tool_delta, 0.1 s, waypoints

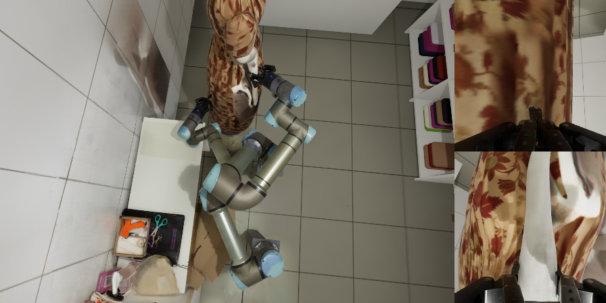R 133 1058 635, -53 48 70, -76 10 -64, 39. L -108 1346 628, 45 23 86, -89 0 46, 1. Camera 1454, 0 98 20, 100 0 0

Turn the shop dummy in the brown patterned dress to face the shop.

R506506493499499499461 L500497499500500500499
